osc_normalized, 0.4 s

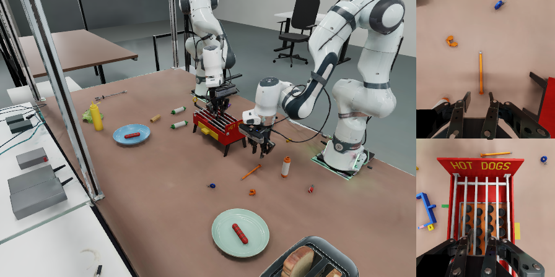R 314 0 142, 1 22 -98, 100 -5 0, 29. L 348 306 99, -4 -6 -100, 8 -100 5, 38. Camera 1126 908 806, -53 -65 -55, -78 63 0

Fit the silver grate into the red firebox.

[-0.005, 0.002, -0.014, 0.025, -0.010, 0.000, 1.00, 0.000, 0.000, 0.000, 0.000, 0.000, 0.000, 0.10]
